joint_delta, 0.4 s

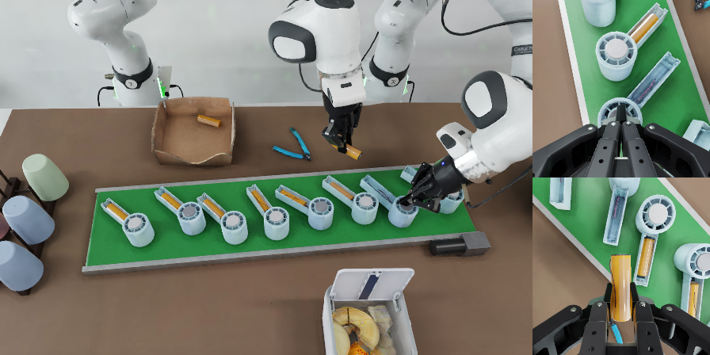R joints 44 22 10 -97 -7 134 8, 431 177 156, 16 20 -97, 77 -64 -1, 21. L joints 45 17 -51 -119 -16 125 108, 553 313 97, -8 -44 -90, -98 18 0, 0. Camera 1055 -47 880, -59 4 -80, 4 100 2

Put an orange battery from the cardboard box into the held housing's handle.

R573722448811462407646479 L500502501489499513503499
